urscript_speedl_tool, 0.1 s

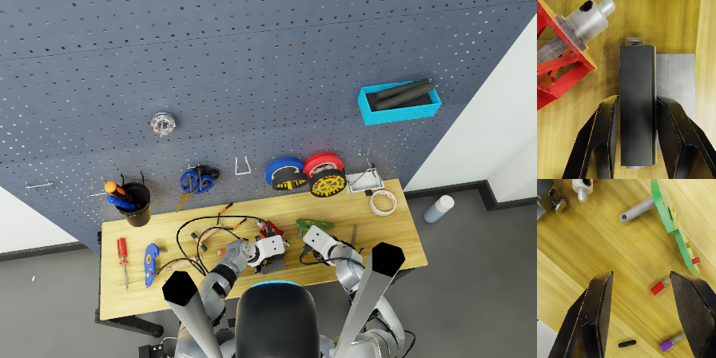R 153 1047 299, -28 83 48, 59 -24 77, 40. L 13 1110 281, 48 86 15, 26 2 -97, 24. Camera 1128, 1 90 43, 100 -1 0

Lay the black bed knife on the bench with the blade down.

speedl(in_tool([0.000, 0.000, 0.000, 0.00, 0.00, 0.00]), a=5) # right
rq_move(133) # right
speedl(in_tool([0.005, -0.002, 0.004, 0.00, -0.01, 0.03]), a=5) # left
rq_move(150) # left
